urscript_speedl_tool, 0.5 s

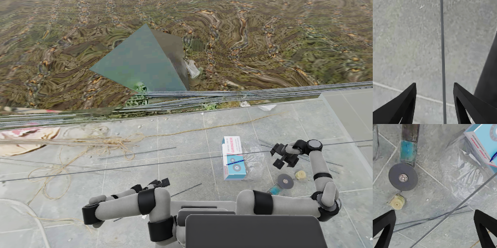R 512 1061 478, -1 100 -1, -73 0 68, 89. L -165 1279 376, 48 85 20, 36 1 -93, 41. Camera 1405, -1 82 57, 100 2 0

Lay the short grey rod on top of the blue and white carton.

speedl(in_tool([0.000, 0.000, 0.000, 0.00, 0.00, 0.00]), a=5) # right
rq_move(2) # right
speedl(in_tool([-0.059, 0.002, -0.012, 0.00, -0.01, -0.03]), a=5) # left
rq_move(135) # left
